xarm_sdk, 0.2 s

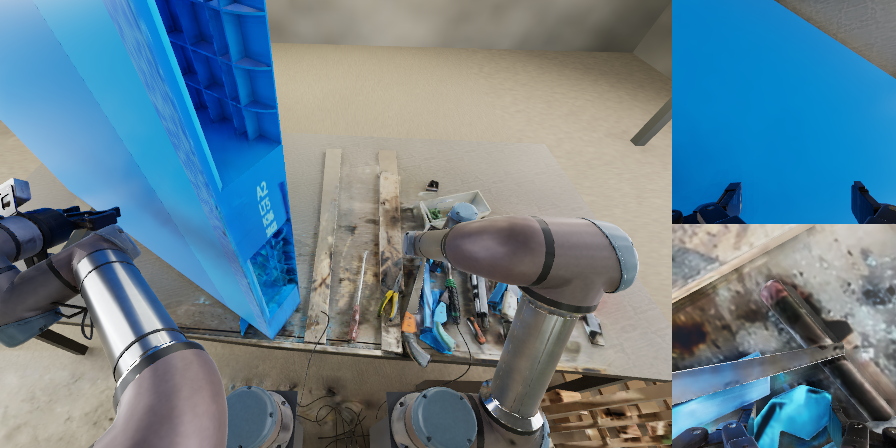R 526 -370 9, 0 0 -100, 83 -56 0, 61. L 382 579 465, 83 -1 -56, 2 100 0, 87. Camera -63 33 990, 62 -1 -78, 1 -100 2
right.set_servo_cartesian([525.9, -369.7, 9.0, 180.0, 0.2, 56.2])
right.set_gripper_position(595)
left.set_servo_cartesian([382.2, 578.7, 464.6, 179.8, 55.9, 178.8])
left.set_gripper_position(849)

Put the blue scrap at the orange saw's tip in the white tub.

right.set_servo_cartesian([526.9, -369.9, 8.0, 180.0, 0.2, 55.7])
right.set_gripper_position(498)
